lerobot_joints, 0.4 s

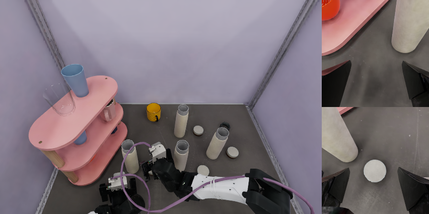R joints 63 102 57 16 31 16, 283 77 107, 78 44 -44, 49 -87 -1, 88. L joints -63 57 9 -3 -70 -43, 212 231 69, 93 24 -27, 22 -97 -8, 89. Camera -60 60 866, 67 -2 -74, -1 -100 2
{"right_j1.pos": 63.1, "right_j2.pos": 102.3, "right_j3.pos": 57.0, "right_j4.pos": 15.5, "right_j5.pos": 30.5, "right_j6.pos": 16.1, "right_grip.pos": 99, "left_j1.pos": -62.8, "left_j2.pos": 56.8, "left_j3.pos": 9.0, "left_j4.pos": -2.9, "left_j5.pos": -69.9, "left_j6.pos": -43.2, "left_grip.pos": 100}

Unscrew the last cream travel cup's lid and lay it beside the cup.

{"right_j1.pos": 64.8, "right_j2.pos": 89.4, "right_j3.pos": 75.0, "right_j4.pos": -18.5, "right_j5.pos": 28.9, "right_j6.pos": 15.4, "right_grip.pos": 100, "left_j1.pos": -63.5, "left_j2.pos": 57.0, "left_j3.pos": 10.5, "left_j4.pos": -0.8, "left_j5.pos": -72.2, "left_j6.pos": -44.0, "left_grip.pos": 100}
